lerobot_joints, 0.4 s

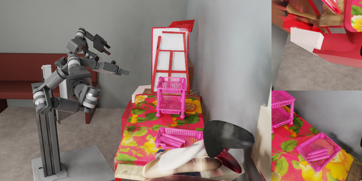R joints 154 75 62 102 -12 67 -41, 251 -483 495, 93 0 -37, 10 -96 26, 86. L joints -24 68 -56 -101 -64 137 -24, 484 407 438, 78 3 -63, -30 -86 -42, 86. Torso joints 410. Base. Head -47 33. Camera -336 -1902 947, 40 85 -34, 90 -43 0
{"right_j1.pos": 154.3, "right_j2.pos": 75.2, "right_j3.pos": 61.6, "right_j4.pos": 102.2, "right_j5.pos": -12.1, "right_j6.pos": 67.2, "right_j7.pos": -41.5, "right_grip.pos": 100, "left_j1.pos": -24.3, "left_j2.pos": 68.4, "left_j3.pos": -55.7, "left_j4.pos": -101.1, "left_j5.pos": -64.2, "left_j6.pos": 136.7, "left_j7.pos": -24.2, "left_grip.pos": 100, "t1.pos": 409.6, "forward.pos": 0.0, "left.pos": 0.0, "turn_left.pos": 0.0, "pan.pos": -46.9, "tilt.pos": 33.2}

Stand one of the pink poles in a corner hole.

{"right_j1.pos": 154.3, "right_j2.pos": 75.2, "right_j3.pos": 61.6, "right_j4.pos": 102.2, "right_j5.pos": -12.1, "right_j6.pos": 67.2, "right_j7.pos": -41.5, "right_grip.pos": 99, "left_j1.pos": -24.3, "left_j2.pos": 68.4, "left_j3.pos": -55.7, "left_j4.pos": -101.1, "left_j5.pos": -64.2, "left_j6.pos": 136.7, "left_j7.pos": -24.2, "left_grip.pos": 100, "t1.pos": 409.6, "forward.pos": 20.3, "left.pos": 3.1, "turn_left.pos": 2.2, "pan.pos": -46.7, "tilt.pos": 33.1}
